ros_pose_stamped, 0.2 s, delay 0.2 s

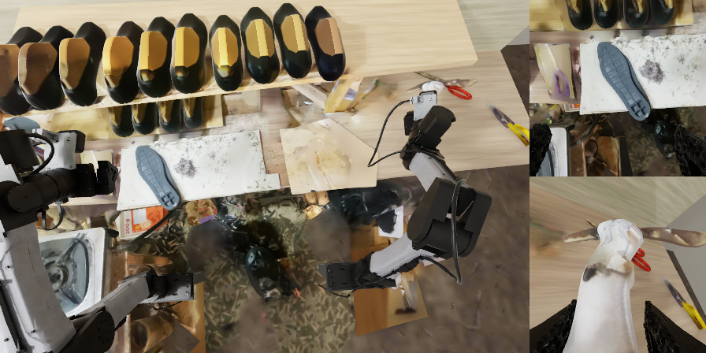R 478 -556 142, 75 -53 -39, -27 -78 56, 48. L 273 353 316, 49 0 -87, -1 -100 -1, 94. Camera 67 -20 878, 30 -2 -96, -6 -100 0
right_pose: {position: {x: 0.4781, y: -0.5557, z: 0.1425}, orientation: {x: 0.834, y: 0.013, z: 0.445, w: 0.328}}
right_gripper: {position: 0.0483}
left_pose: {position: {x: 0.2726, y: 0.3532, z: 0.3160}, orientation: {x: -0.967, y: 0.006, z: -0.254, w: 0.001}}
left_gripper: {position: 0.0940}

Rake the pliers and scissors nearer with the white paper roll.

right_pose: {position: {x: 0.4971, y: -0.5865, z: 0.1675}, orientation: {x: 0.804, y: -0.016, z: 0.474, w: 0.360}}
right_gripper: {position: 0.0049}
left_pose: {position: {x: 0.2725, y: 0.3531, z: 0.3162}, orientation: {x: -0.967, y: 0.006, z: -0.254, w: 0.001}}
